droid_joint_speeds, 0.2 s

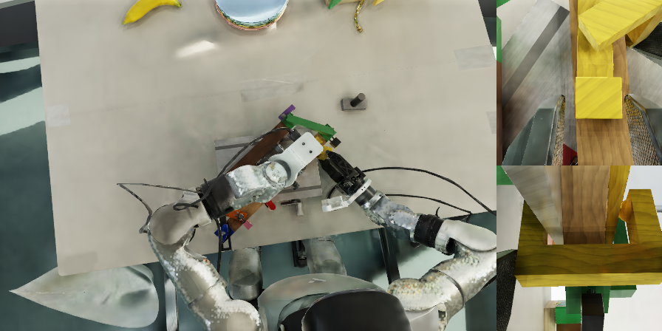R joints -42 -68 84 -14 -25 16 -45, 296 -90 80, 78 63 1, -1 0 100, 69. L joints -87 48 -74 -10 -103 46 21, 296 -23 106, 35 -49 -80, -83 -56 -1, 28. Camera 176 101 833, 16 -2 -99, -10 -99 0

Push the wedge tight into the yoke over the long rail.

[0.00, 0.00, 0.00, 0.00, 0.00, 0.00, 0.00, 0.66, 0.02, 0.01, 0.01, 0.02, 0.04, 0.01, -0.04, 0.64]
